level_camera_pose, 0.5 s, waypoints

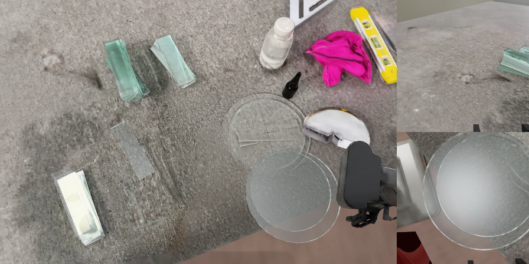R 319 662 105, 0 100 1, 26 -1 97, 61. L -416 572 186, 30 58 75, 92 1 -38, 62. Camera 705, 1 93 36, 100 -1 0
R580665276500600501526499597061 L396643297530558575592501462062

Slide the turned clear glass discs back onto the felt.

R579667276500600501526499597061
